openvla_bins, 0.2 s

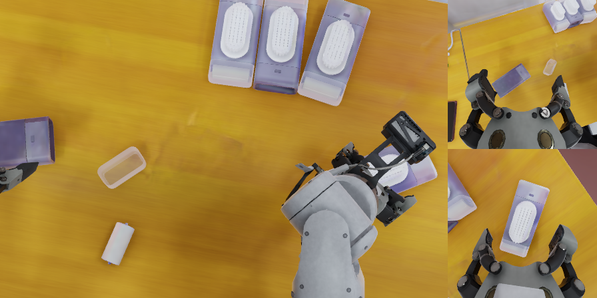R 238 42 950, 46 -19 87, 64 74 -18, 121. L -310 -12 829, 37 -55 75, 88 47 -9, 121. Camera 996, 0 -24 -97

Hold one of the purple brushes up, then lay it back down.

131 129 143 128 128 128 255 128 128 128 128 128 128 255
